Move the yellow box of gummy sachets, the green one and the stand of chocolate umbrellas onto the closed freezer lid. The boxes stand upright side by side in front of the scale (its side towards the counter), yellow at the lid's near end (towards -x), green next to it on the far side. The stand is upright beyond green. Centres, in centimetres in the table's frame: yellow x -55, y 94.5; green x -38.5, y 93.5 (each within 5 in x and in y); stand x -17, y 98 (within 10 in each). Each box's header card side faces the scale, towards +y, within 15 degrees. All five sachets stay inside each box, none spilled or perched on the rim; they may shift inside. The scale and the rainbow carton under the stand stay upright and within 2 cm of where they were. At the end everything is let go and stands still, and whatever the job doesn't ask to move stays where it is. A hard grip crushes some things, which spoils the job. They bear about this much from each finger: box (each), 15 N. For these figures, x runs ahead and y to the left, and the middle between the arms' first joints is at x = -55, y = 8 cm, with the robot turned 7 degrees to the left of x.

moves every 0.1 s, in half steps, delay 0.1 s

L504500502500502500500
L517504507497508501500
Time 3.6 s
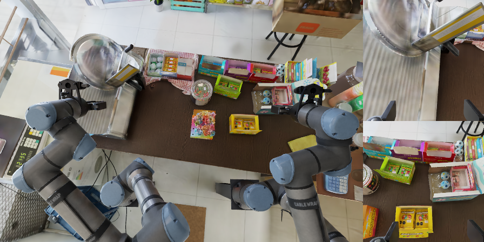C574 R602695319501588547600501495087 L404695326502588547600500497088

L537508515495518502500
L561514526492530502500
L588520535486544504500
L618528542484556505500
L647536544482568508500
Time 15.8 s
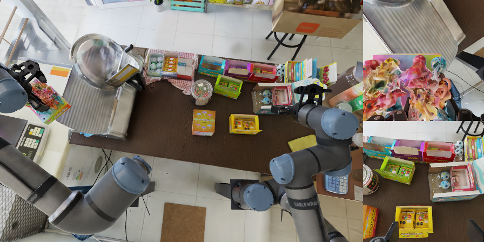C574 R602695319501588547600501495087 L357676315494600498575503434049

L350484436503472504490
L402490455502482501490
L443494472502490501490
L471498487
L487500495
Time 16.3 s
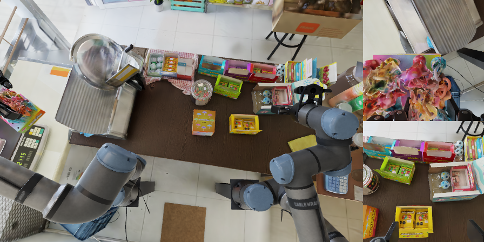C574 R602695319501588547600501495087 L339674307493600498582505443049

L494500499
hold
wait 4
L489510508500498500490
L459540535500494500490
L415588570501486498490
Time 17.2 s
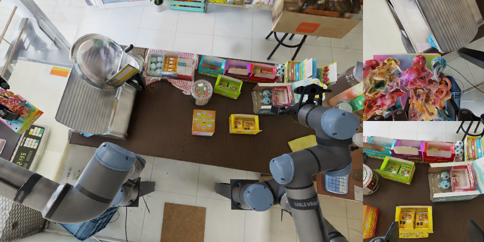C574 R602695319501588547600501495087 L337675308493600499582505443049

L372650613502478496490
L388634599502482496490
L366686628503476495490
L401646597502482496490
L384704624502476496490
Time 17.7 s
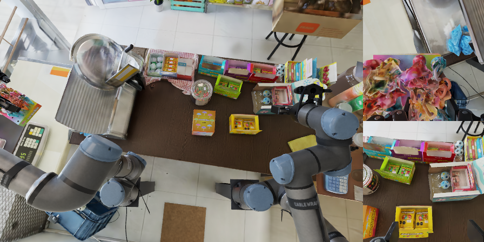C574 R602695319501588547600501495087 L320695323494600499587505452049

L414662594502480496490
L402726620500474496490
L429680591500480496490
L425740612501474494490
L446688585500480496490
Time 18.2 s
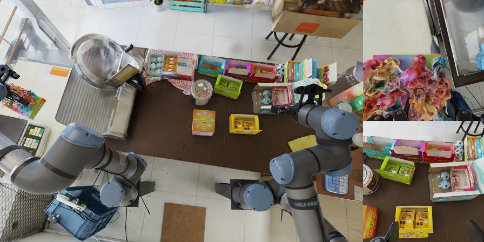C574 R602695319501588547600501495087 L306723339496600500592503462049

L448742597500474496490
L466688573502480496490
L471728580500478496490
L483744579500476496490
L490698561500482496490
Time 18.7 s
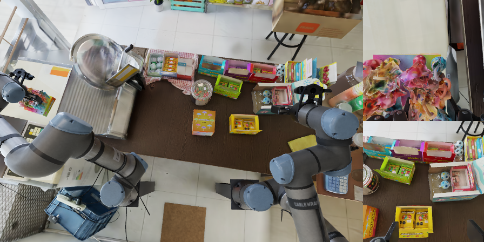C574 R602695319501588547600501495087 L299755352498600500596501473049

L499688554500482496490
L503646538499486497490
L505602525501490498490
L506566514500494500490
L505536507
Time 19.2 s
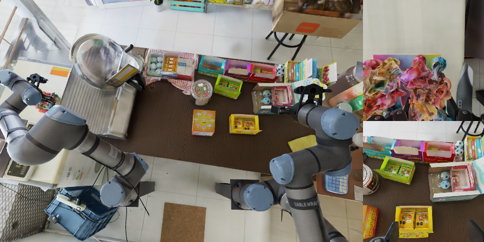C574 R602695319501588547600501495087 L298779359500600500598500481049

L503520504
L504510502
L503506499
L503504499
hold
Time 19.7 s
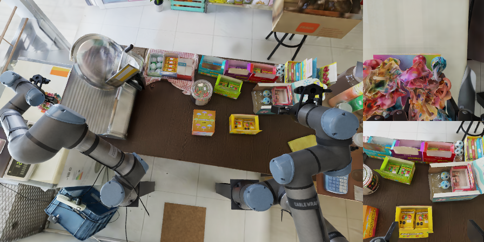C574 R602695319501588547600501495087 L298781359500600500598500481049

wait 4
L500510500
L500522500
L500534500
L500536500
L500532500
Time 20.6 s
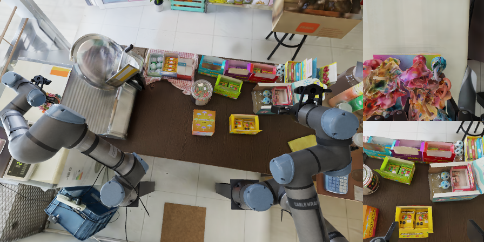C574 R602695319501588547600501495087 L299784359500600500598500481049

L500524500
L500518500
L497514501
L497510501500500500514
L497508501500500500510
